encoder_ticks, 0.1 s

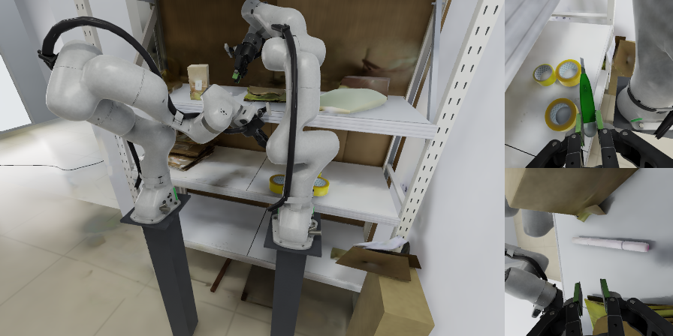R joints 26 14 -1 -71 34 61 -47, 390 45 515, -59 27 -76, 79 -2 -62, 30. L joints -20 -49 -69 -155 -99 157 65, 125 -182 286, 26 -67 -69, -95 -31 -6, 20. Camera -785 -302 681, 86 19 -47, 22 -98 0
2339,2209,2039,1235,2438,2747,1513,30,1825,1495,1266,281,924,3834,2793,20

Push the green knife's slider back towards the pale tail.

2342,2200,2032,1228,2437,2751,1586,30,1769,1453,1329,265,1021,3816,2687,0
